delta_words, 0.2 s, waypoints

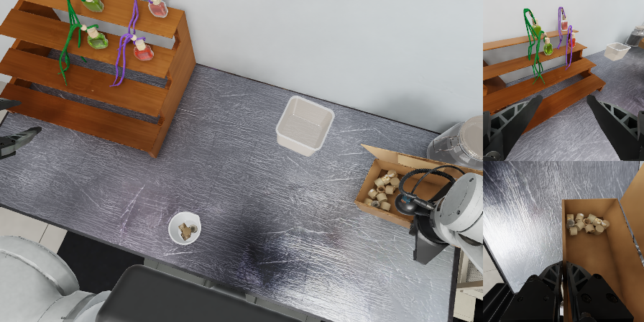R 341 677 81, 10 99 7, 48 -11 87, 5. L -447 637 299, 60 56 57, 68 3 -73, 82. Camera 821, 0 95 30, 100 0 0

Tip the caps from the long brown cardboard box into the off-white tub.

R right 15 up 3 away 13 tipaway 5 ccw 2 tipright 2 close 5
